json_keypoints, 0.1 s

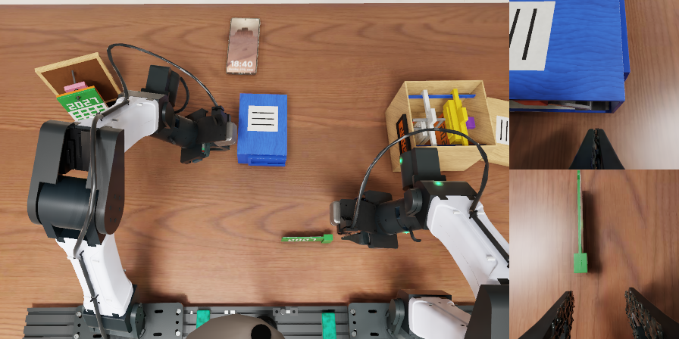R 176 -158 62, 3 54 -84, 100 3 5, 38. L 351 86 52, 0 -70 -71, -100 2 -2, 0. Camera 3 20 883, 34 0 -94, 0 -100 0
{"right": {"points": [173.3, -223.6, 162.9, 147.7, -159.1, 60.8, 205.2, -157.4, 63.7]}, "left": {"points": [351.1, 170.8, 137.7, 341.1, 86.6, 52.2, 361.1, 86.2, 52.6]}}

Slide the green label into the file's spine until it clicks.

{"right": {"points": [164.9, -221.5, 152.5, 133.2, -153.6, 54.4, 191.1, -152.1, 53.9]}, "left": {"points": [342.4, 172.1, 137.6, 330.6, 87.4, 52.9, 350.5, 87.0, 52.8]}}
